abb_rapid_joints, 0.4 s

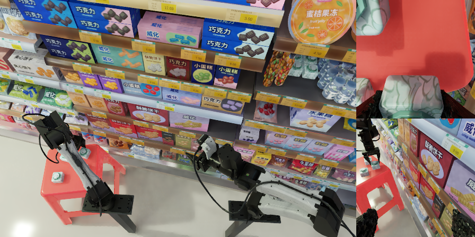R joints 60 47 29 0 7 2, 179 -42 413, 57 75 -33, 80 -61 1, 70. L joints 43 144 87 -42 8 -33, 296 550 67, -2 -21 -98, 97 -25 3, 52. Camera -262 -10 1315, 54 3 -84, 6 -100 0
T_ROB_R: MoveAbsJ [60.1,47.4,28.5,-0.2,6.6,2.0], vmax, fine, tool0;
T_ROB_R: g_MoveTo 70.1;
T_ROB_L: MoveAbsJ [42.8,143.7,87.4,-42.4,7.8,-32.7], vmax, fine, tool0;
T_ROB_L: g_MoveTo 51.7;

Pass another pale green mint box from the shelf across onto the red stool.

T_ROB_R: g_MoveTo 70.4;
T_ROB_L: MoveAbsJ [43.3,147.8,89.3,-41.0,5.7,-31.4], vmax, fine, tool0;
T_ROB_L: g_MoveTo 11.3;
